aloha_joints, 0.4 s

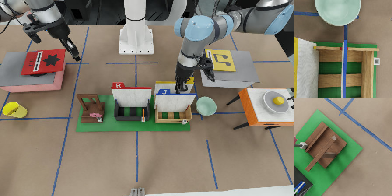R joints 45 -71 134 -109 115 111, 401 -273 297, 15 9 -99, -76 -63 -17, 26. L joints -46 -127 -105 -82 -111 -146, 545 202 220, 19 -1 -98, 98 -3 19, 23. Camera 853 14 801, -42 6 -91, 5 100 4
[-0.803, -2.222, -1.831, -1.424, -1.944, -2.551, 0.26, 0.779, -1.248, 2.347, -1.897, 2.003, 1.930, 0.30]

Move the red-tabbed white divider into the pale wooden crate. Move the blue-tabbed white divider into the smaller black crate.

[-0.803, -2.222, -1.831, -1.424, -1.944, -2.551, 0.25, 0.664, -0.851, 2.024, -1.967, 1.868, 2.426, 0.30]
